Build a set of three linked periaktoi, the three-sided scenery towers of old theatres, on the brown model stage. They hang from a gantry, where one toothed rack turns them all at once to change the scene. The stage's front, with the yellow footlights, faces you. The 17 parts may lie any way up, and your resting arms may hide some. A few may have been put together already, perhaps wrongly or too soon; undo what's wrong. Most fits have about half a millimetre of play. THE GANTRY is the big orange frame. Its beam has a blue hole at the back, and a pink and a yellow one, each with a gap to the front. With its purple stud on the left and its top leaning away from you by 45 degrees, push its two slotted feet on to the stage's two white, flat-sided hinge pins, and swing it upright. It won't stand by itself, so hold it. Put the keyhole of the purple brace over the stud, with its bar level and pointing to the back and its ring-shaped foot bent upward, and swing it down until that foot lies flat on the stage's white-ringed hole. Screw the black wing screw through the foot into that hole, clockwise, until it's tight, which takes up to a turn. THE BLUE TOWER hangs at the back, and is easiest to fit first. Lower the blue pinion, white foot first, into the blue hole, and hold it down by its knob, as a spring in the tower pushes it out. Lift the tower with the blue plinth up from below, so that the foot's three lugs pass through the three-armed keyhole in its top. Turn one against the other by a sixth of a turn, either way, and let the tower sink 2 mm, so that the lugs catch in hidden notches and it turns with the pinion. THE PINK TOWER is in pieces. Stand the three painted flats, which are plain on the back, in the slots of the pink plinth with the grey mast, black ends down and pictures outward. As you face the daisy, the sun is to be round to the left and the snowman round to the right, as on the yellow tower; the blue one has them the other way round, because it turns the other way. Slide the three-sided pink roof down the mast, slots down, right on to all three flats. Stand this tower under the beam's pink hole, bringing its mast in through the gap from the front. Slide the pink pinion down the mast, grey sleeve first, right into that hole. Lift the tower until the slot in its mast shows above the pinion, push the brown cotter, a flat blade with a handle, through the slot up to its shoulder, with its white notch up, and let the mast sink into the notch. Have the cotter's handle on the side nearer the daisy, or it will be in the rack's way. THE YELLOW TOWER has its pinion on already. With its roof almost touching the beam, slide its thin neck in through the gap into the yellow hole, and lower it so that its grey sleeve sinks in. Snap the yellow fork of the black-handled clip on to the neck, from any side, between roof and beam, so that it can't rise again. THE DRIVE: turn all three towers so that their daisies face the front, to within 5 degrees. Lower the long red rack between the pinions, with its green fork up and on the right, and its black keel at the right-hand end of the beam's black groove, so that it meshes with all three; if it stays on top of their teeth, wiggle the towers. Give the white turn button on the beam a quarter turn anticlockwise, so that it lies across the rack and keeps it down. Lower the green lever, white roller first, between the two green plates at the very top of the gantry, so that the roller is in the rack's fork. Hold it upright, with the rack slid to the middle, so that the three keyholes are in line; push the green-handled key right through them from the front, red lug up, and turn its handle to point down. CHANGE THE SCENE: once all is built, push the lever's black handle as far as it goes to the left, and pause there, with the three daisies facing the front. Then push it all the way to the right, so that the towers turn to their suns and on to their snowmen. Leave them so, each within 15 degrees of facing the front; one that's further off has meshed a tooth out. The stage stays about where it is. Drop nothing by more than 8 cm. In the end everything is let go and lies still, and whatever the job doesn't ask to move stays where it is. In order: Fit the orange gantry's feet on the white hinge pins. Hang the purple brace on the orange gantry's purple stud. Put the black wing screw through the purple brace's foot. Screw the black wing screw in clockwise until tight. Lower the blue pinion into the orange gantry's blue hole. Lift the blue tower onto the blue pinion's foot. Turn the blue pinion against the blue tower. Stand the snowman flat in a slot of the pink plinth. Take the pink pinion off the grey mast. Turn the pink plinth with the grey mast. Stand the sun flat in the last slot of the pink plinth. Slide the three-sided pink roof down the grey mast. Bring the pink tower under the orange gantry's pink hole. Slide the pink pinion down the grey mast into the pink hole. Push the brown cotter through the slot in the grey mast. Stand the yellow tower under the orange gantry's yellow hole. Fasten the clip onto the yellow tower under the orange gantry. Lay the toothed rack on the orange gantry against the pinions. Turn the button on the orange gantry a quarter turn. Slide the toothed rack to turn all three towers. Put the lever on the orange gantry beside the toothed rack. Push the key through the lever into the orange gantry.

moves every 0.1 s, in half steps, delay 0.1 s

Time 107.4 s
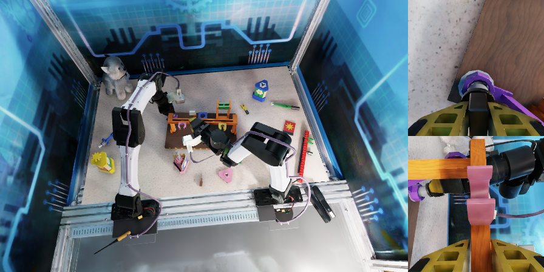C563 R477712375434502575500400502014 L452736402526596504534495406012

L512512495501530492500
L512512495501530494500
L508514495501530494500
L506514497500528496500
L506514497500528498500
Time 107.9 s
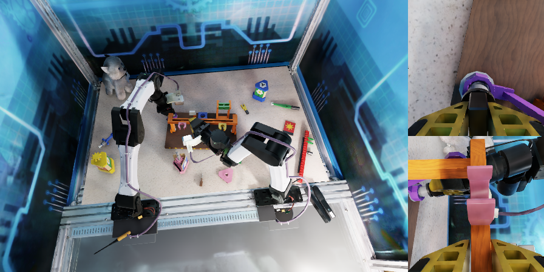C563 R477712375434502575500400502014 L453736402531595502519496402012

L506516499500528500500
L506516499502526502500
L508518499502524502500
L508518501502522502500
L510518501502520502500
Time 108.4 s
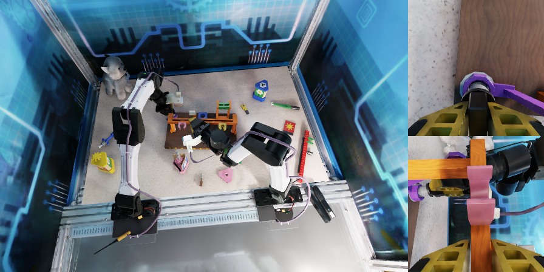C563 R477712375434502575500400502014 L453736402532595500506498400012

L510518501500516502500
L508518501500512502500
L508518501498508502500
L508518501498506502500
L510518501
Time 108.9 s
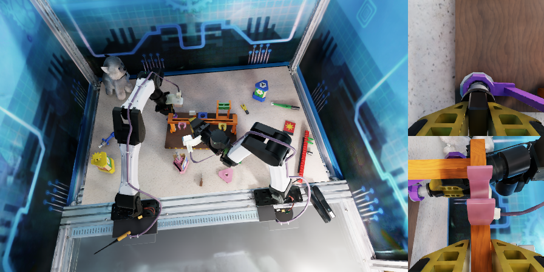C563 R477712375434502575500400502014 L453736402532595499500499400012

L508518501
L508518501
L508518501
L508518501
L508518501
L508518501
L508518501
L508518501
L504510500500500502500
L498500502500498500500
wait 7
L502500500500500500514
L502502498500500500514
L502496500500500500509
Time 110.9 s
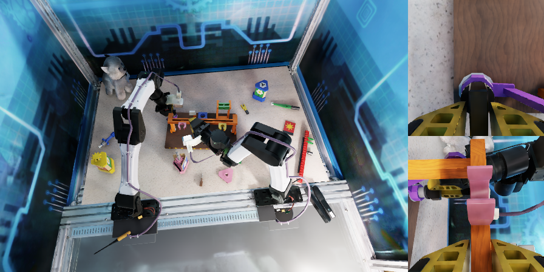C563 R477712375434502575500400502014 L453737402533595498500498400021

L502490502
L500490504
L500490504
L498490504
L498492504
L500492504
L500492504
L500492504
L498492502
L498492500
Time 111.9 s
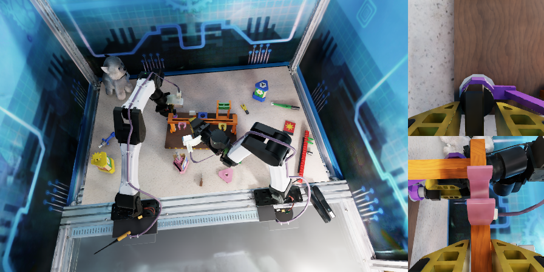C563 R477712375434502575500400502014 L453737402533594498500498400025

L498494498
L498494498
L498494498
L498494498
L498496500
L498496500
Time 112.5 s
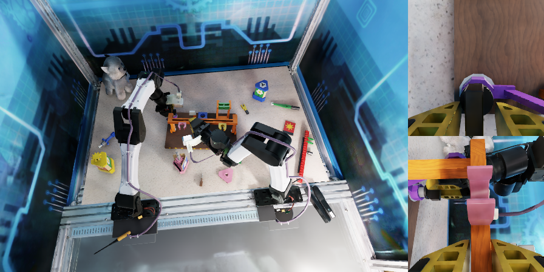C563 R477712375434502575500400502014 L453737402533594498500498400025

L500496500
L500496500
L500496500
L500496500
L500496500
L500496500
L500496500
L495482490496500500500
L488468481492502501500
L487458493492490501500
L485456511496478502500
L485478509486452503500
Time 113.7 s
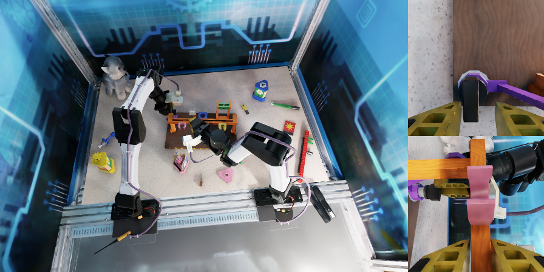C563 R477712375434502575500400502014 L453731402532595498501497400025

L484500501474432504500
L486516495464412503500
L488516497460400503500
L490516501458390502500
L490516501457384504500
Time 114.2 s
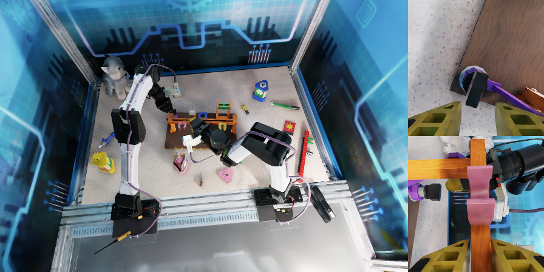C563 R477712375434502575500400502014 L452728402531595499542485411025

L490516503455382504500
L492516503455382504500
L492516503457382504500
L492520505455380504500
L492522503455380504500
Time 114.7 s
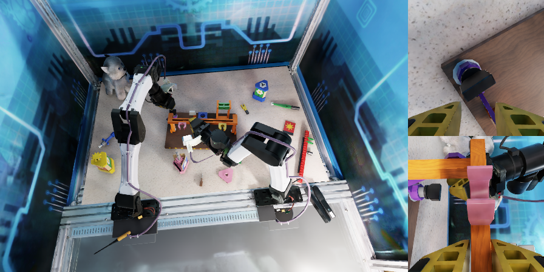C563 R477712375434502575500400502014 L451728402530595497588471463025

L492522503455380504500
L492522505455380504500
L490522505455380504500
L490522505455380504500
L490522505455380504500
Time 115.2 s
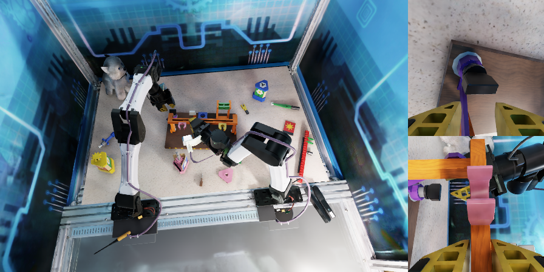C563 R477712375434502575500400502014 L450728402531595496589473536025

L490522505455380504500
L492522505455380504500
L492522505457384504500
L490522503460390503500
L490524503464406503500
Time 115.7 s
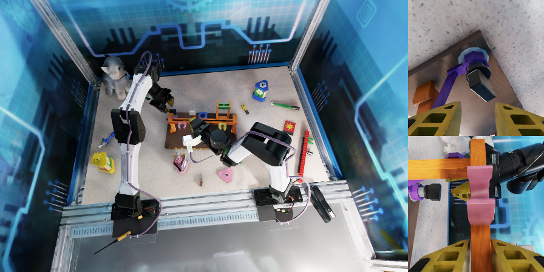C563 R477712375434502575500400502014 L450728401532595495544490589025

L488526503466420501500
L486522497472440502500
L487520491476456502500
L489520491482472500500
L496520496486484501500
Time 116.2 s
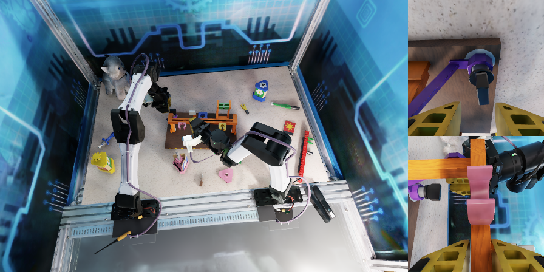C563 R477712375434502575500400502014 L449728400532594495506504600025

L502520498490492501500
L508520503490498501500
L512524503492500501500
L510528499490500501500
L505528490490500501500
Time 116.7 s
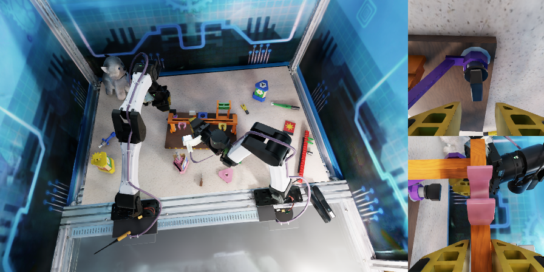C563 R477712375434502575500400502014 L449727402533594495502505600025

L505526492492500501500
L504524494492502501500
L504524494492502501500
L504524494492502499500
L504522494494500499500
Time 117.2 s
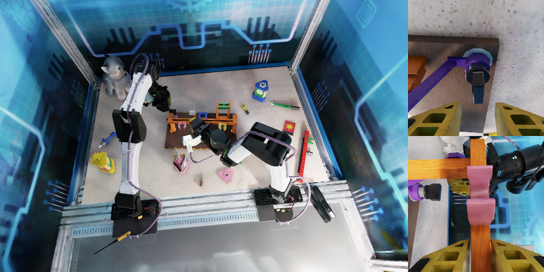C563 R477712375434502575500400502014 L449728401532594493501507600025

L504514496
L504510496
L502508498
L502508498
hold
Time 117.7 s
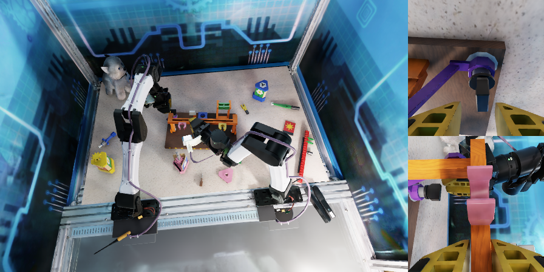C563 R477712375434502575500400502014 L450730400532594491502509600025

hold
L501498506
L501496508
L501496506
L502496504
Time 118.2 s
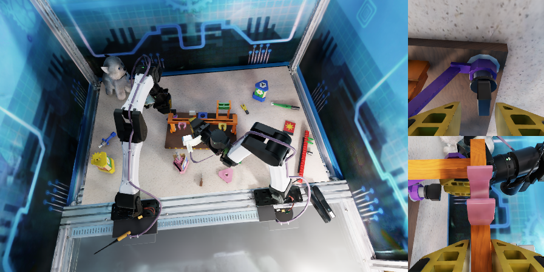C563 R477712375434502575500400502014 L450731400532594490502510600025

L500496504
L500496502
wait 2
L502498500
L506498501500498496500
L506498501
L506498499
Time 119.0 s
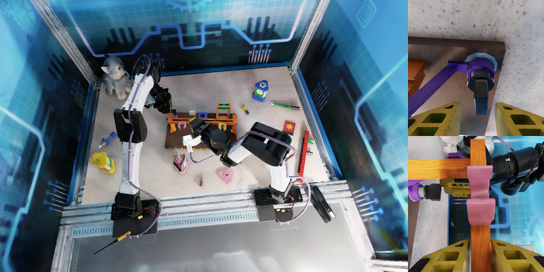C563 R477712375434502575500400502014 L450731401533594491501509600025

L504498502
L504500502504500500500
L504500502
L504500502
L506492504
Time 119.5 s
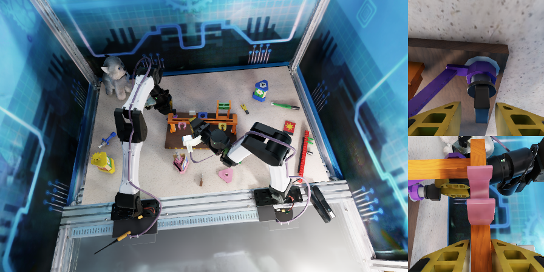C563 R477712375434502575500400502014 L451733401534594490501510599025

L506490503
L504492502
L504490504
L506492504506500501500
L508496505
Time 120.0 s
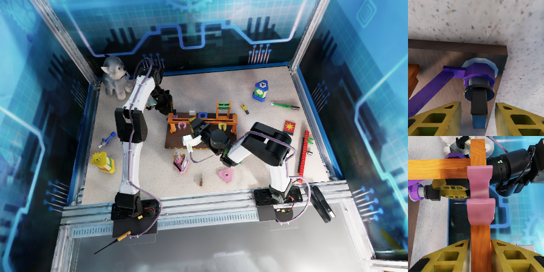C563 R477712375434502575500400502014 L451734401534594491501510600025

L508500499
L508496499
L506494497504500500500
L506490497
L506490497
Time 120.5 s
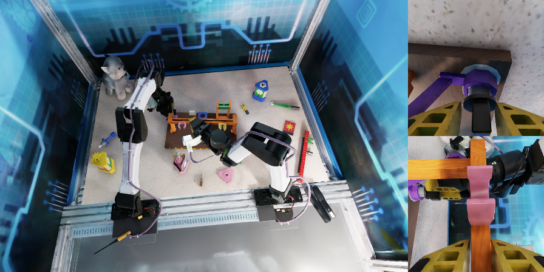C563 R477712375434502575500400502014 L452738401534594490500510599025

L506490499
L504490498
L504490496
L504490496
L504490496
L504490498
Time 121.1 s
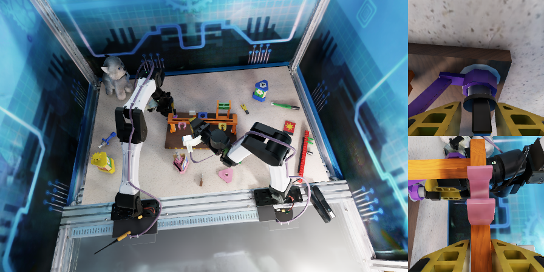C563 R477712375434502575500400502014 L452738401534594491500509600025

L504490498
L500490498
L496490500
L494490499
L492490499
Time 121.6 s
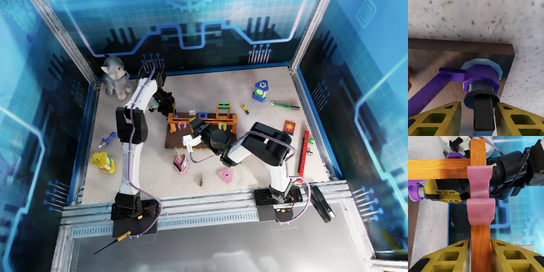C563 R477712375434502575500400502014 L454737400534594491501509600025

L494490499
L494492501
L494494501
L494496501
L496498500498500502484
L498498500498500502484
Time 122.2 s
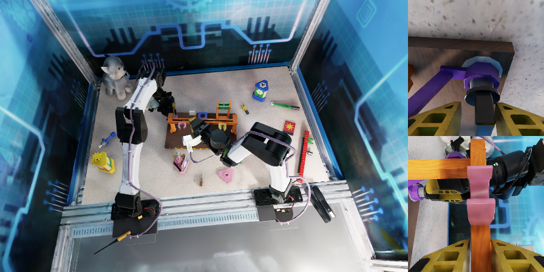C563 R477712375434502575500400502014 L454737400534594492501509600022

L500496500498500500492
L498500496
L500502496
L503504494
L503506492
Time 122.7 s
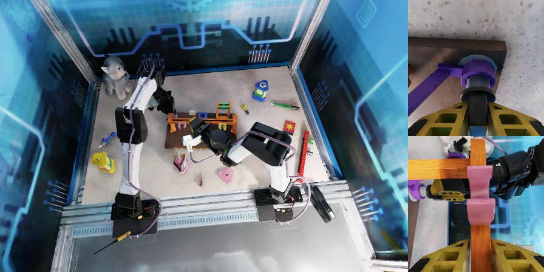C563 R477712375434502575500400502014 L453735401533594494501506600012

L503508490494502497500
L503508490494500497500
L503508490494500497500
L503508490494500497500
L503508490494502497500
L503508490
L503506492
L502508498
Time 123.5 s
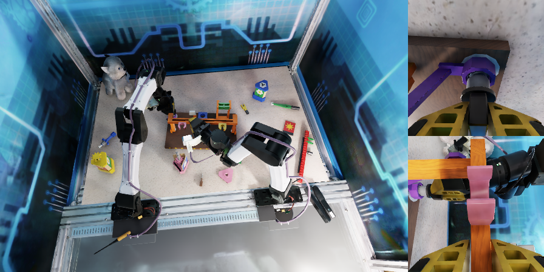C563 R477712375434502575500400502014 L453735401533594492501508600012

L502508498
L502508498
L502508498
L502506498
L502506498
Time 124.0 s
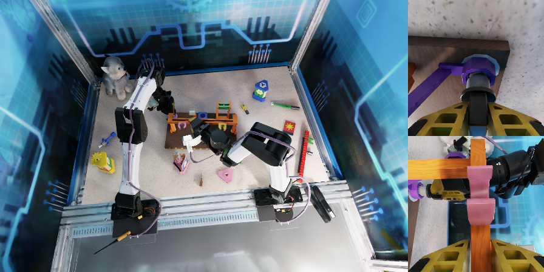C563 R477712375434502575500400502014 L453735401534594492501508600012

L500506498
L500504498
L498504498
L498504498
L498504500
hold
L498504498
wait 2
L498504498
hold
L494504497503510506500
L490504497505520510500
L488504499509528513500
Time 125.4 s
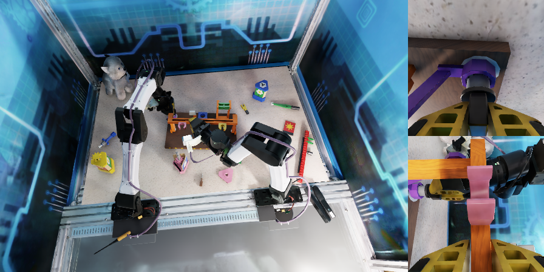C563 R477712375434502575500400502014 L453736401534594492503508600012

L486504501513532517500
L486504505514536521500
L485502507518540526500
L485502509520542530500
L483502511522544530500
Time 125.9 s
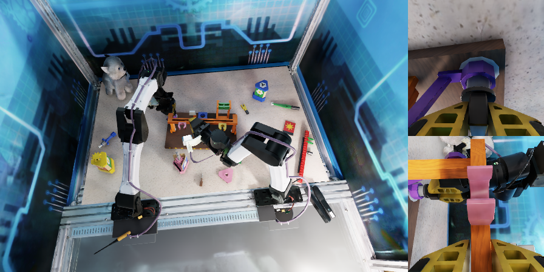C563 R477712375434502575500400502014 L453736400530595491521502598012

L481500512521546532500
L481500512523548534500
L481498514525550536500
L481498516527554536500
L481498516527558534500
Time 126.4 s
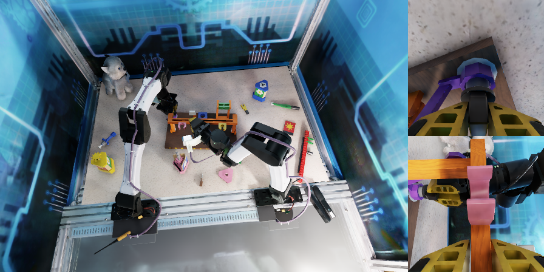C563 R477712375434502575500400502014 L453737400520598493543498590012

L483498517525560532500
L485498517523560532500
L485496515524560530500
L485496517522560528500
L484496521522562528500
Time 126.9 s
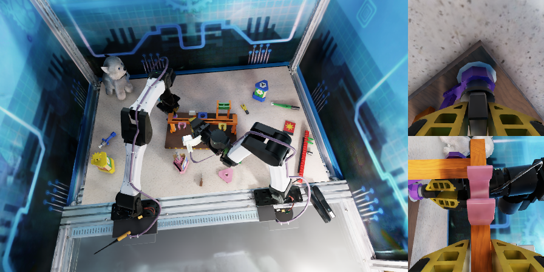C563 R477712375434502575500400502014 L453737400509600496567497574012

L486496521522562528500
L488494523522562526500
L490494521522562524500
L490494521520564522500
L492496519518564520500
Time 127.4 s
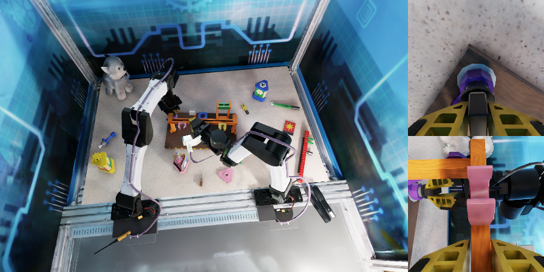C563 R477712375434502575500400502014 L452737400502600500586498551013

L494494518517564515500
L494490520517560511500
L494490520515560509500
L494490518515558509500
L492490517513554507500
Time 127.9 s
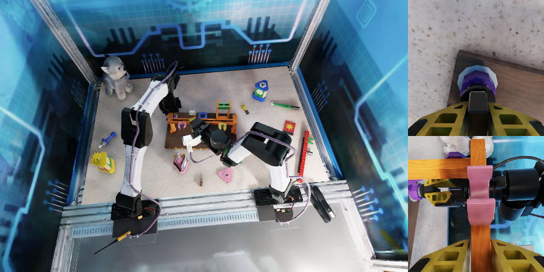C563 R477712375434502575500400502014 L452738400499600503598500519012

L493490515511548507500
L493488513510542505500
L493488515510536505500
L493488513510534505500
L495486512508532505500
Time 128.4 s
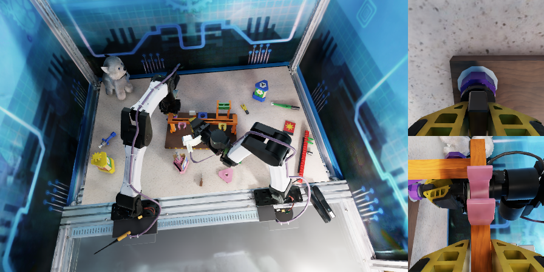C563 R477712375434502575500400502014 L452738401499600504600502495012

L495486510506532503500
L495484508504530502500
L496484506502530502500
L498482504500528502500
L498482504498528502500
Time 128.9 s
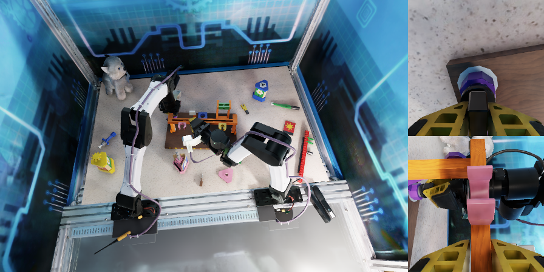C563 R477712375434502575500400502014 L452738401498600504597502478012

L499484506498528500500
L501486508498528500500
L503486508500528496500
L505486510501528494500
L505486508501528492500
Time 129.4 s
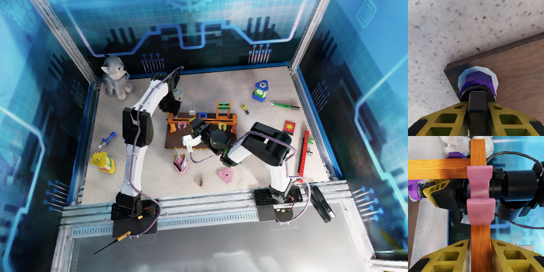C563 R477712375434502575500400502014 L452739401498600501593502463012

L505486508501528492500
L507486511503528490500
L511488513503528488500
L517488515506532482500
L521486516506538478500
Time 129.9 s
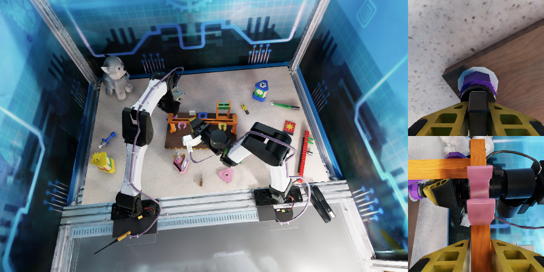C563 R477712375434502575500400502014 L452739401501600500586499449012

L522486520510542475500
L522486526514546473500
L522486524518548471500
L524486524521550470500
L522486522524552472500
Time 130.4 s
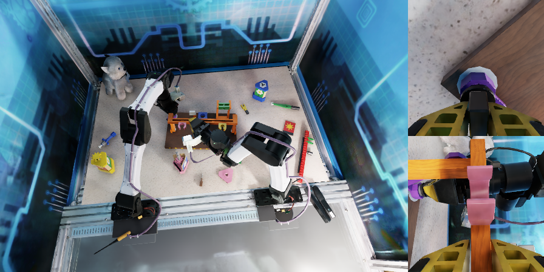C563 R477712375434502575500400502014 L451739401510600498573492432012

L520488522526554474500
L519488518524550478500
L515488511520548480507
L515488511517538483500
L515488509515532485500
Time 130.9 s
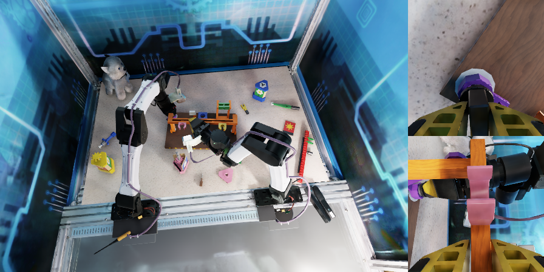C563 R477712375434502575500400502014 L452739401518598501556490417014

L513488509513530487500
L513488511513528487500
L511490511513528487500
L511490511511522487500
L511490511509516489500
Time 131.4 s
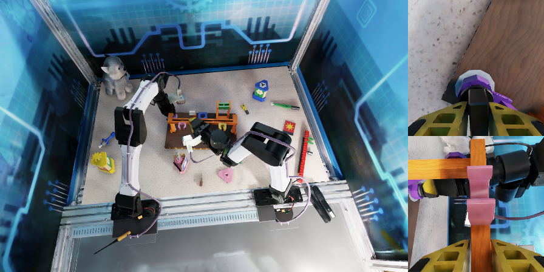C563 R477712375434502575500400502014 L452739401522598501545491411014

L513490509509512491500
L511490509507508491500
L511490509507508491500
L513490509507506491500
L511490509507506493500
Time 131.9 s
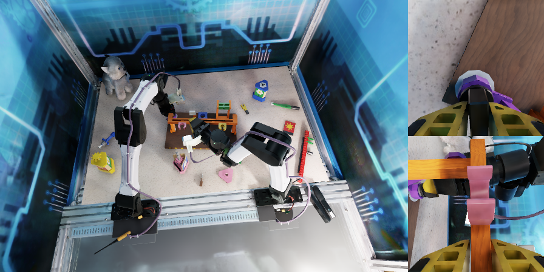C563 R477712375434502575500400502014 L452739401523597501541492409014

L511490509507504493500
L509490511506502495500
L507490511506502497500
L505490510506500499500
L505490510506500499500
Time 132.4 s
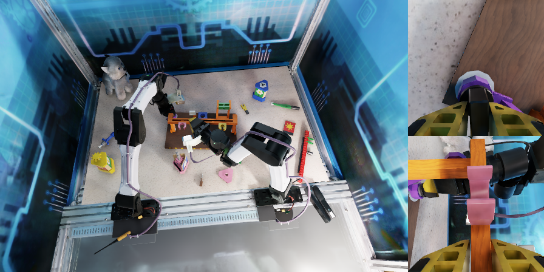C563 R477712375434502575500400502014 L452739402526597501539491409014

L505490510
L505492508
L505492508
L505492508
L505492508
L505492508
L503492506
L504492504
L504492504
L504492504
L504492504
L504494504
L502492504
L502494502
L502494502
L502494502
L502494502
